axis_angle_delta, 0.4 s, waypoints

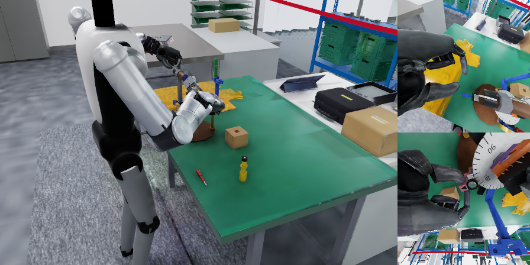R 414 -53 146, 2 50 -87, 98 18 12, 12, tips 62 135 57, 40 126 139, 26 99 68, 2 107 72, -20 113 68. L 398 245 249, 0 -72 -70, -97 18 -18, 22, tips 49 -126 85, 7 -126 145, -8 -97 68, -29 -99 69, -49 -97 67. Camera -161 -1176 768, 38 77 -51, 90 -44 0

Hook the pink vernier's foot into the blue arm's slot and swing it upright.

right position: -0.2 0.6 0.1; rotation: -0.97 -0.23 0.02 9.6; gripper: 0.0; thumb: 0.0 0.0 0.0; index: 0.0 0.0 0.0; middle: 0.0 0.0 0.0; ring: 0.0 0.0 0.0
left position: 0.0 0.0 0.0; gripper: 2.5; thumb: 0.0 0.0 -0.1; index: 0.0 0.0 0.0; little: 0.0 0.0 0.0
